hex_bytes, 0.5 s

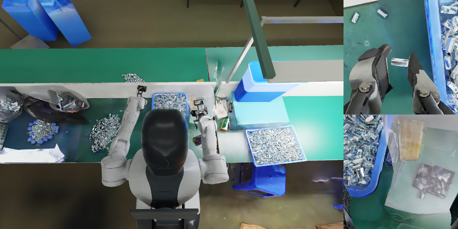R 193 1130 504, -16 59 79, 98 2 18, 121. L -215 1183 590, 8 87 48, 99 0 -16, 18. Camera 1319, 0 93 37, 100 0 0

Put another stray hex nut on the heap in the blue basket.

800800800800800800000867AE77657E081083EFFF
